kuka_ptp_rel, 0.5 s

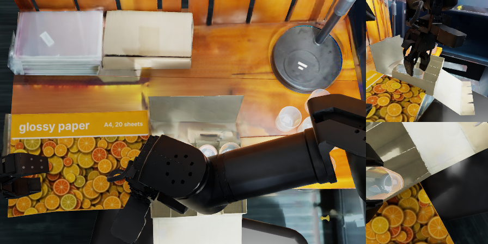R joints -59 -4 115 -97 20 36 64, 243 92 72, 1 0 -100, 37 93 0, 45. L joints -24 91 -76 -101 -56 -41 34, 225 286 192, 19 -88 -44, -27 38 -88, 105. Camera 156 39 990, 23 2 -97, 9 -100 0

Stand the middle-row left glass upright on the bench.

R: PTP_REL {A1 -3.82, A2 -4.18, A3 -7.39, A4 -13.97, A5 2.77, A6 8.60, A7 11.72}
R: GRIP(30.8)
